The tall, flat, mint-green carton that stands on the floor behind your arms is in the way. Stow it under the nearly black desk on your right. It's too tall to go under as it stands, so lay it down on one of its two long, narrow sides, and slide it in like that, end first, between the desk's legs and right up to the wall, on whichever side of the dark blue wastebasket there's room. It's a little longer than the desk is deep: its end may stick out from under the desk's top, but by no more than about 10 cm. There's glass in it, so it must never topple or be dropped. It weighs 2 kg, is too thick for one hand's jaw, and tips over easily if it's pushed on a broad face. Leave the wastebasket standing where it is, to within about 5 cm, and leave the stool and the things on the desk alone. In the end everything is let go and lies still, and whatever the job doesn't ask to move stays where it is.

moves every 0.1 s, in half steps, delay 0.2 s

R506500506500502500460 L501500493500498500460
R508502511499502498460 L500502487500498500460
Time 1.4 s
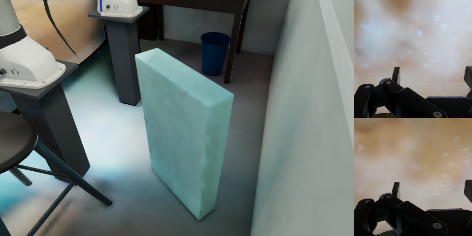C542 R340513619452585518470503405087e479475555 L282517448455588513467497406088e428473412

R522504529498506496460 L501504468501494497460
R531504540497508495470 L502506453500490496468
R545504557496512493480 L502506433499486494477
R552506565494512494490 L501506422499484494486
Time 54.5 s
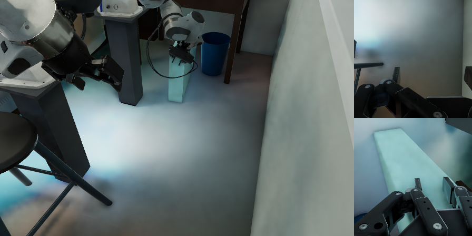C542 R502681568473588539410462521034e453535502 L461584367523587543596486475087e432476447

R506498545
R505496543
R506496540502502499500e525498512
R504496541e526498513
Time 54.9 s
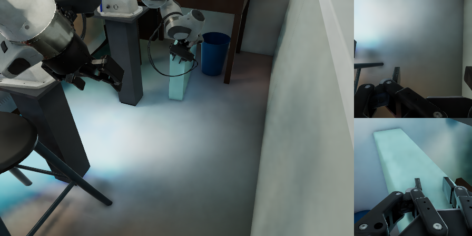C542 R503681573473588539410462521034e456536504 L461584367523587543596486475087e432476447

R504498541
R504498541
R506498540
R505498543
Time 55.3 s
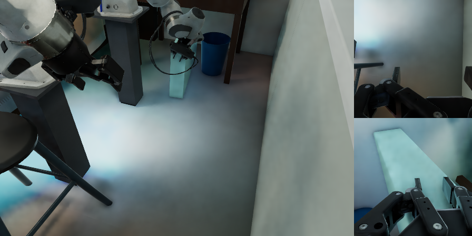C542 R503681578473588539410463522034e460535506 L461584367523587543596486475087e432476447

R507496542502504499500
R507496542
R507496542
R507498542e525502516
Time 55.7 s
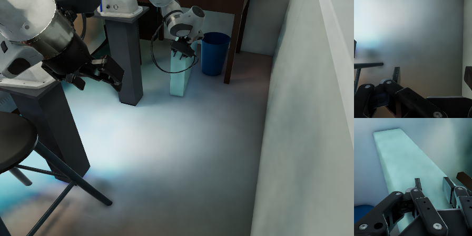C542 R504681584473588540410463522034e463536508 L461584367523587543596486475087e432476447

R507498542e528500519
R507498542
R506496540
R505496538
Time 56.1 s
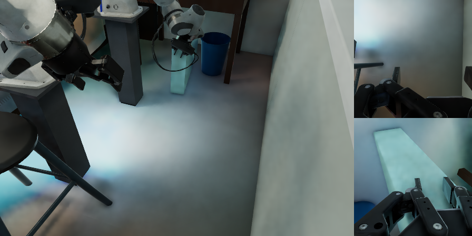C542 R505681589474588540410463523034e466537510 L461584367523587543596486475087e432476447

R506496540
R507498542
R507498542
R509498541e525502521
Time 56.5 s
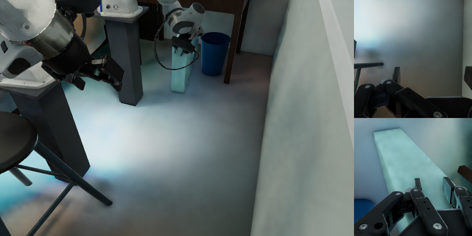C542 R505680595473588540410463523034e470537512 L461584367523587543596486475087e432476447

R509498541e526500522
R507498542
R506498540500504500500
R505496538
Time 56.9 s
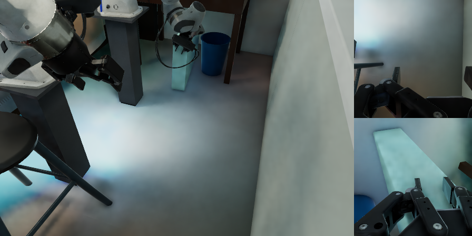C542 R506680601474588540410463523034e474537516 L461584367523587543596486475087e432476447

R508498539
R507498542
R507498542
R509498541
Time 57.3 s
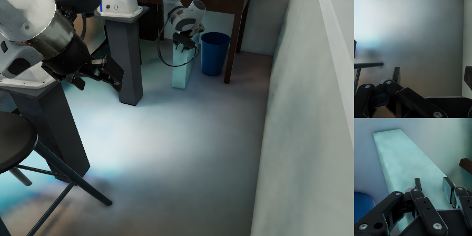C542 R507680606474588539410463524034e477538519 L461584367523587543596486475087e432476447

R508498539e522500524
R509498541e526500527
R509498541
R508496539
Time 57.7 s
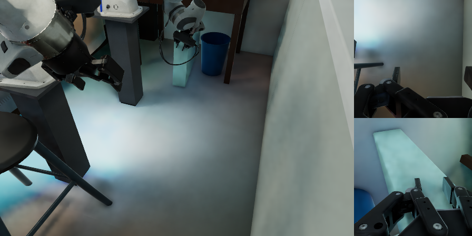C542 R508680610474588540410463524034e480538521 L461584367523587543596486475087e432476447

R507496537
R508498539
R509498541
R510498543503504501500e522500529
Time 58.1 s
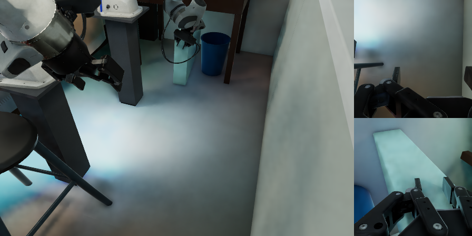C542 R509680616474588539410463524034e484538526 L461584367523587543596486475087e432476447

R509498541e523498531
R509498541
R507496537
R505496527
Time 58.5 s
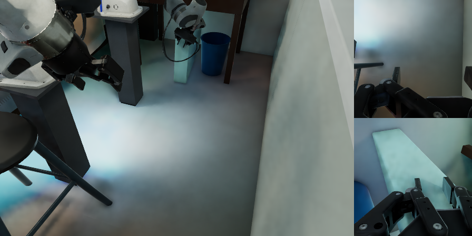C542 R510680622474588540411462525034e487539530 L461584367523587543596486475087e432476447

R504496525
R505496527
R506496531e514498522
R506496528e515496524
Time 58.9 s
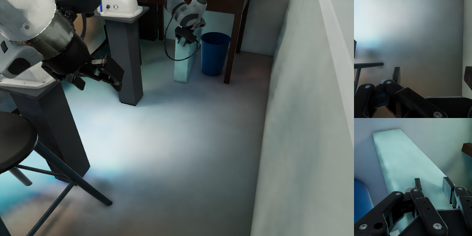C542 R510680625474588540411462525034e489539533 L461584367523587543596486475087e432476447

R506496528
R507496535
R508496536505504497500
R507496535505504497500
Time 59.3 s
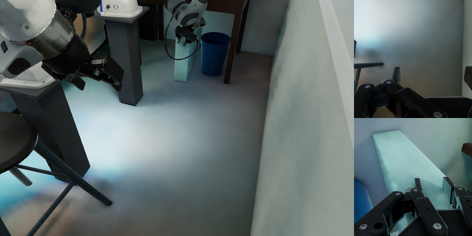C542 R510680627473588539411462525034e491538535 L461584367523587543596486475087e432476447

R507496535505504497500
R507494535505504497500
R507494533505504497500
R507494533504504500500
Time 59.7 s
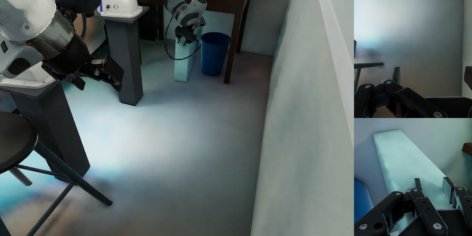C542 R510681627474588539411462525034e491538536 L461584367523587543596486475087e432476447

R507494533
R507494533
R507494533505502497500
R507494533505502497500
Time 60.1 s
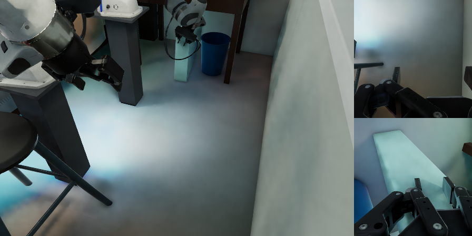C542 R510681627473588539411462525034e491538536 L461584367523587543596486475087e432476447

R507494533506504499500
R507494533506504499500
R507494533506504499500
R507494533506504499500
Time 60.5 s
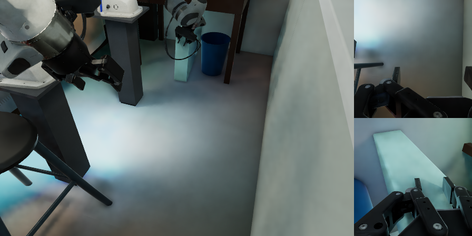C542 R510681627474588539411462525034e491538536 L461584367523587543596486475087e432476447

R503492521506504499509
R500492509506504499509
R490484478506502499506
R480476447
R484460420500500500540
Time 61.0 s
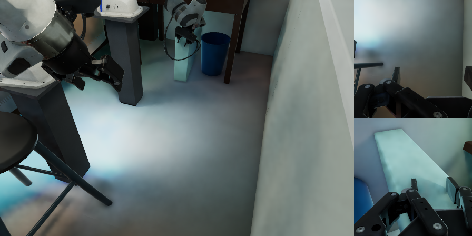C542 R511681627474588540411463525044e491538536 L461584367523587543596486475087e432476447

R492446422500500500540
R507426442498500501540
R519416451499500503531
R520418462501498502522
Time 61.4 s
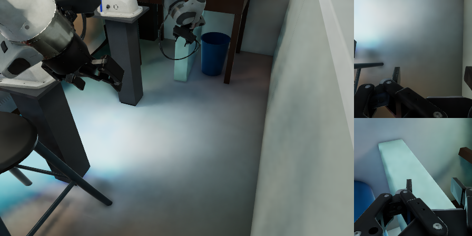C542 R509674614476588541411463525056e484531525 L461584367523587543596486475087e432476447

R518430470501498502512
R509456484
R506472490
R500488500
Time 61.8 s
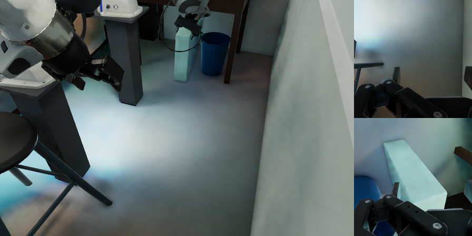C542 R513658605475588541411463525087e476518518 L461584367523587543596486475087e432476447

R497494499
R496498500
hold
hold
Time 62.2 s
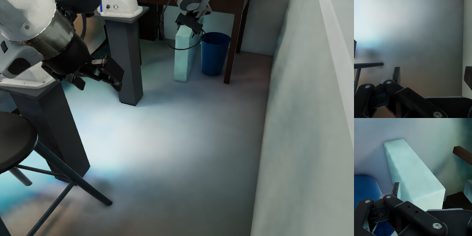C542 R515655604475588541411463525087e475516517 L461584367523587543596486475087e432476447

hold
hold
hold
hold
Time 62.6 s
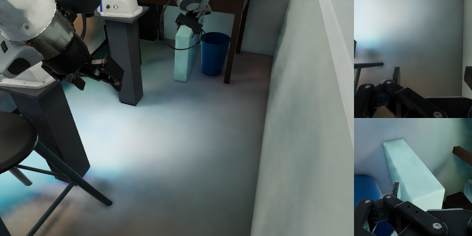C542 R514655604475588541411462525087e475516517 L461584367523587543596486475087e432476447

hold
hold
hold
hold
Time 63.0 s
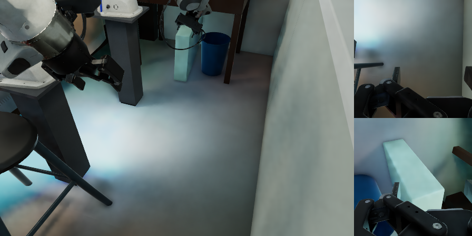C542 R514655604475588541411462525087e475516517 L461584367523587543596486475087e432476447

hold
hold
hold
hold
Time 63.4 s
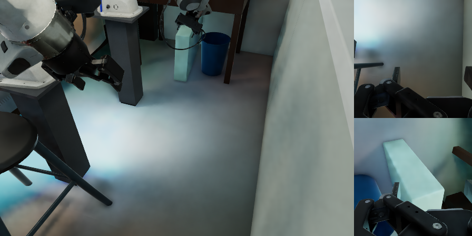C542 R514655604475588541411462525087e475516517 L461584367523587543596486475087e432476447

done
